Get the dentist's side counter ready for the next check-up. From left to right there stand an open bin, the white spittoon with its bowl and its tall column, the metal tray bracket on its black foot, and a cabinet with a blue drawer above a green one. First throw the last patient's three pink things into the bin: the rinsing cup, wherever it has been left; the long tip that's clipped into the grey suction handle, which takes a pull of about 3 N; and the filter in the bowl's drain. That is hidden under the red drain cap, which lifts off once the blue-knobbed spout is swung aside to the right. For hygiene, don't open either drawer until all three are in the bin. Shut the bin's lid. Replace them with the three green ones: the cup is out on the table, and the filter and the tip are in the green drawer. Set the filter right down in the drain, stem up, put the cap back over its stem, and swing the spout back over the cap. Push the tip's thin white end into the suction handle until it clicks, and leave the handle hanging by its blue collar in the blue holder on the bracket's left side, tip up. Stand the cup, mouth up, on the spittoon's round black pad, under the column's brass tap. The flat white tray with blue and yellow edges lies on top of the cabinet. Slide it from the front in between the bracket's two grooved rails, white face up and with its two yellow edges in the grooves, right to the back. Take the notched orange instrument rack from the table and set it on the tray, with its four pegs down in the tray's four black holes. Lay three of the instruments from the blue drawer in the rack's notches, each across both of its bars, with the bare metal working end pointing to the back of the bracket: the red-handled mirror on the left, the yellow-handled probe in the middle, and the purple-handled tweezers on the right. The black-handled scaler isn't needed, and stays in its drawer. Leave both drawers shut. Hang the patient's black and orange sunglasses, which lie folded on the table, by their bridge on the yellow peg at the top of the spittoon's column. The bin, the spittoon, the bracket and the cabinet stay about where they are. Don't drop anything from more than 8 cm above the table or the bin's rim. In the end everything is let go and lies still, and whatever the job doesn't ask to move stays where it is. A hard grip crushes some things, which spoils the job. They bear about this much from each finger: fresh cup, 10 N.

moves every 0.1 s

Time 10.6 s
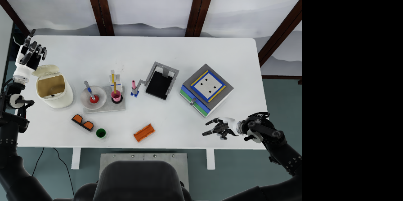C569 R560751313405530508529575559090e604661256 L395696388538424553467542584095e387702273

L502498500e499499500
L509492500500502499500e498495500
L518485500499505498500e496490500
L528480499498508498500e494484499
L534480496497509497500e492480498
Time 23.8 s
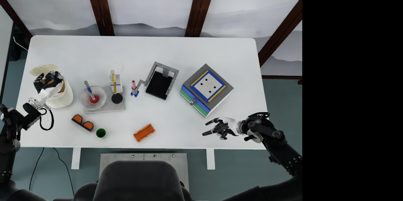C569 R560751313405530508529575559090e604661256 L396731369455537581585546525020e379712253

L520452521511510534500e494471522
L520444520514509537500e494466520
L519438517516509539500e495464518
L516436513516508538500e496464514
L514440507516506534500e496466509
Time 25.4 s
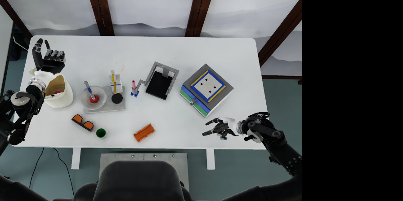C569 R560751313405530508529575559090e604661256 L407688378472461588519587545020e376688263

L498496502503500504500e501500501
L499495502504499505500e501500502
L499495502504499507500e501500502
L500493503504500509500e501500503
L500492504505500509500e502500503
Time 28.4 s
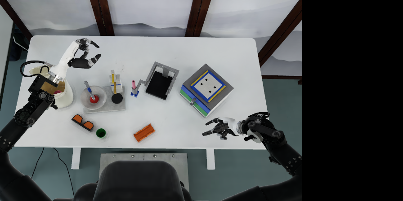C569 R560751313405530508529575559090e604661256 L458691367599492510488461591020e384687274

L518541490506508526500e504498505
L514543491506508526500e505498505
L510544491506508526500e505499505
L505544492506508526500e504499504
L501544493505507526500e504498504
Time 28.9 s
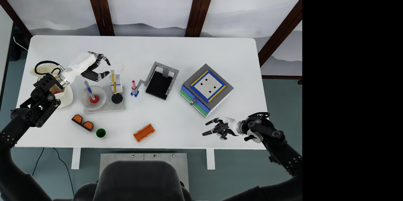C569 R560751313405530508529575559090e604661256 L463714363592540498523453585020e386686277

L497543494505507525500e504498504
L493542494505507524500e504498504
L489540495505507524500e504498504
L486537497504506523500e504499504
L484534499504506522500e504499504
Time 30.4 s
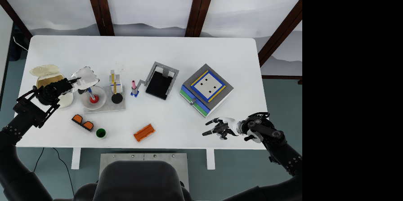C569 R560751313405530508529575559090e604661256 L436754363510600499576493565020e390684281

L489506503502502508500e502499502
L492504502501502506500e502500502
L494503502501502505500e501500501
L498501501501501503500e501500501
Le501500500
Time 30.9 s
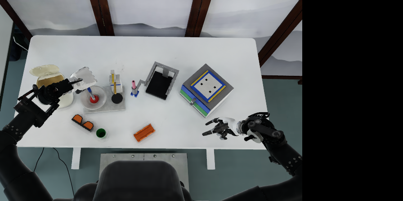C569 R560751313405530508529575559090e604661256 L432756363501600501578499563020e391684281

hold
hold
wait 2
L501506500
L502513499
L501516498
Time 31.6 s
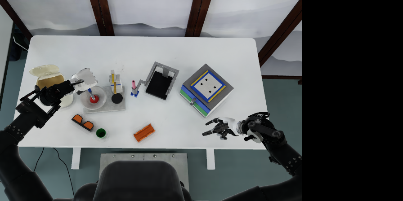C569 R560751313405530508529575559090e604661256 L433759363501600501578499563020e392685282

L500515499
L507508504500493500500
L515504508500485500500
L520500509500483499500
L517499508500484499500
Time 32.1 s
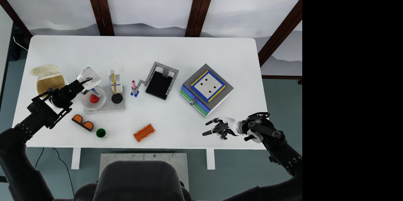C569 R560751313405530508529575559090e604661256 L436762367500600501562499578020e396688285

L514499509500484499500
L514500510500484499500
L513500511500484499500
L511500512500484499500
L508500507500491499500
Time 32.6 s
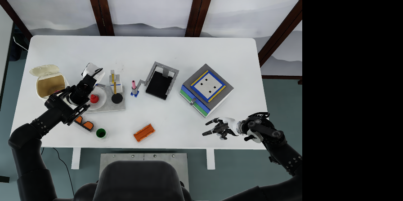C569 R560751313405530508529575559090e604661256 L440762372499600501537499593020e405692289

L506500502
L501500499
L500500497
L499489497
L499479499
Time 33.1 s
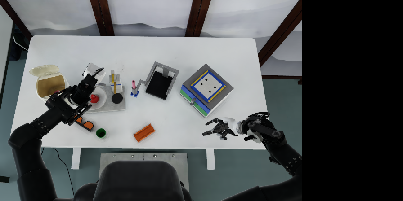C569 R560751313405530508529575559090e604661256 L441759371500600501537500593020e405692290

L500482502
L500494501
hold
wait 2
L502501498500500498500e498502499
L505504495498498494500e496506497
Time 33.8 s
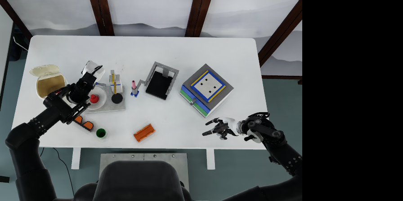C569 R560751313405530508529575559090e604661256 L441757371502600501536499593020e403691289

L509507491497495488500e494512495
L511508489496491483500e491518492
L512507487494489480500e489522489
L510505486494487478500e488525486
L505502487494485476500e486526482
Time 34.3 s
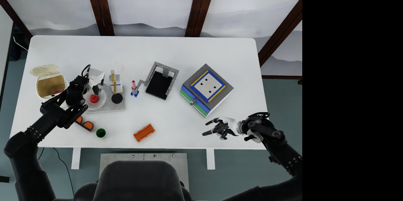C569 R560751313405530508529575559090e604661256 L447760364536593495517498598020e399701284

L498498488494484476500e485526480
L491495491494483477500e486524478
L486493492495483478500e487522477
L482492493496484481500e488519477
L480492495497485484500e490516479
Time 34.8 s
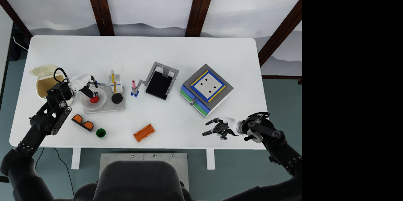C569 R560751313405530508529575559090e604661256 L442756360569572503489506599020e392712273

L480493496497487487500e492512482
L483494496498490490500e494509486
L489496498499494495500e496505491
L496499499e499502497
hold
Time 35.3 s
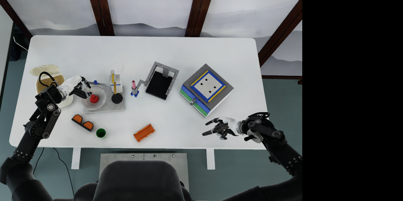C569 R560751313405530508529575559090e604661256 L436754359576564510478511597020e390715268

hold
hold
hold
L500509500500500499515
L500518499500500499515
L500525498500500500509
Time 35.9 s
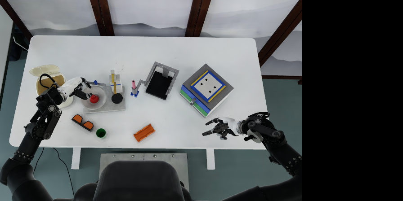C569 R560751313405530508529575559090e604661256 L436759359577563511477510597029e390717267

L501525498
L501525497
L501524497
L501519497
L501514498
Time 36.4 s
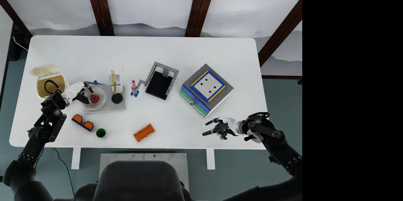C569 R560751313405530508529575559090e604661256 L436769358577563511477510597029e392720266

L501508499
L501505499
L501503499499501501468
L501502499499501501468
L501501500500500500491
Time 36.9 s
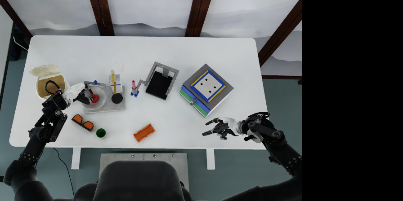C569 R560751313405530508529575559090e604661256 L436770358577563511478511597013e392720266

L501501500500500500491
L501501500500500500491
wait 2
L500491500
L500482501
L499475504
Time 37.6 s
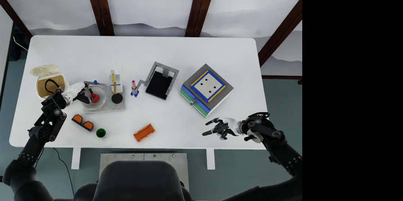C569 R560751313405530508529575559090e604661256 L436767358577564510478511597013e392719266

L498476505
L498485503e495491503
L499493502e496493501
hold
hold
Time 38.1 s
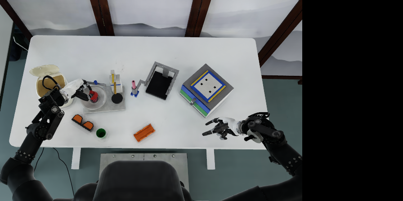C569 R560751313405530508529575559090e604661256 L436762359577563510478511597013e390716268

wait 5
L512500495501506500491e500499501
L541501479501519501491e502499503
L569504457501533502491e504498506
L580507439500540501491e505498508
L568509434499538501491e505497507
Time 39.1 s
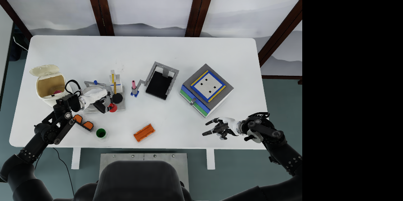C569 R560751313405530508529575559090e604661256 L463763340572565475524510597013e391715270

L542506451498526501491e503498505
L517502478499510500491e502499502
L504500496
hold
hold
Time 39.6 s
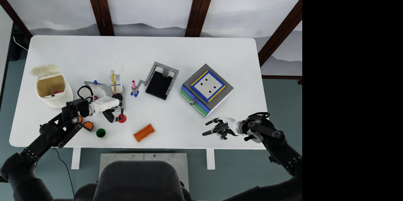C569 R560751313405530508529575559090e604661256 L470764331567565464539510591013e392715271

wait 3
L499512499
L499522498
L500528496
L502526497499500499491
L501526498
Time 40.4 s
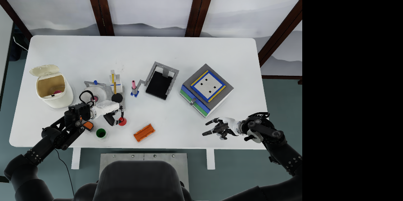C569 R560751313405530508529575559090e604661256 L470775330568564464539510592013e393718269

L501526498
L501519498
L502510498
L501506499
L501506498
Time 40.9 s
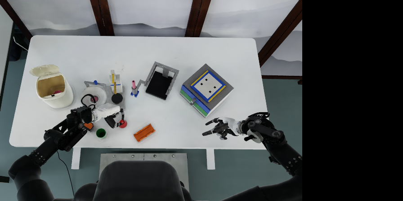C569 R560751313405530508529575559090e604661256 L470782330568564464539511592013e395720269

L501504499
L501503499
L501503499499501500528
L500503499499501500528
L500502499499500501519
